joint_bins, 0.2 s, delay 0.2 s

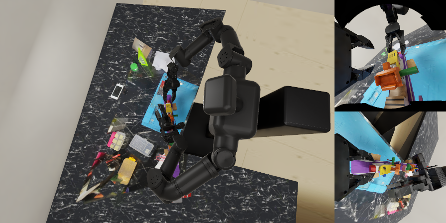R joints -26 -65 59 -113 -9 -3 46, 304 -88 92, -7 72 -69, 93 30 22, 43. L joints 95 136 35 -130 -58 49 -3, 358 -11 145, 54 -73 -42, 19 59 -79, 65. Camera 245 211 1259, 4 -19 -98, -98 -21 0

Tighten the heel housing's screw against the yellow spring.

128 128 128 128 128 128 128 0 128 128 128 128 128 128 128 153
